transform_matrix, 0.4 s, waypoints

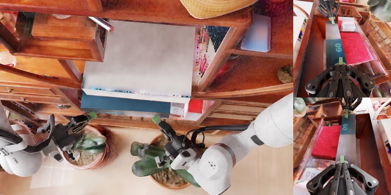R 376 -33 221, 69 70 -21, 14 15 98, 0. L 371 208 217, 63 -75 -21, -14 16 -98, 0. Camera 164 -16 1291, 27 2 -96, 9 -100 0
right matrix: -0.713 0.144 0.686 0.376 0.701 0.153 0.697 -0.033 -0.004 0.978 -0.210 0.221; gripper: 0.000
left matrix: -0.764 -0.138 0.630 0.371 -0.645 0.155 -0.749 0.208 0.006 -0.978 -0.207 0.217; gripper: 0.000

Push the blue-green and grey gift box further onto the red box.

right matrix: -0.711 0.146 0.688 0.374 0.703 0.153 0.694 -0.034 -0.004 0.977 -0.211 0.221
left matrix: -0.762 -0.138 0.633 0.369 -0.648 0.154 -0.746 0.211 0.005 -0.978 -0.207 0.218
